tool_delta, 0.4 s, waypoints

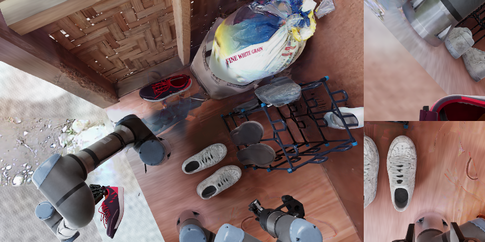R 269 954 -269, -13 99 -9, 55 0 -83, 40. L -377 1330 -250, 91 30 30, 42 -75 -52, 12. Camera 1368, 0 100 7, 100 0 0

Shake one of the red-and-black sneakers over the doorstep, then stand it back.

R500500500500500500501 L335436556497520436489
